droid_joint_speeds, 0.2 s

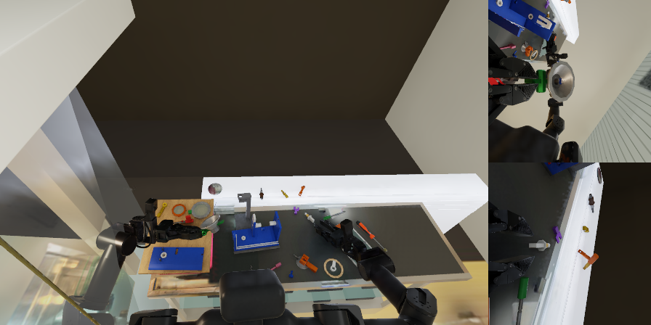R joints -14 -75 41 -85 -66 -9 20, 532 -409 40, 79 42 -45, 47 -88 -1, 35. L joints -16 58 0 -108 73 49 -76, 359 167 309, -13 -99 5, -85 14 51, 8. Camera -85 24 1179, 68 -4 -73, -3 -100 2

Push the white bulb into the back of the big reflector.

[0.03, -0.02, -0.02, -0.03, 0.01, 0.00, -0.02, 0.67, 0.00, 0.00, 0.00, 0.00, 0.00, 0.00, 0.00, 1.00]
